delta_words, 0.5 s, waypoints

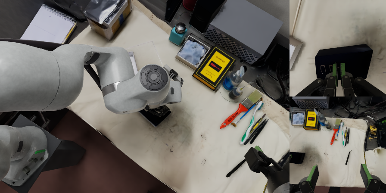R 299 609 -20, 25 88 40, 86 0 -52, 87. L 24 932 170, 1 100 0, 74 -1 -67, 9. Camera 997, 0 98 21, 100 0 0

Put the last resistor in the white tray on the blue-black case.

R open 1 L left 4 down 2 near 1 tipaway 0 close 9
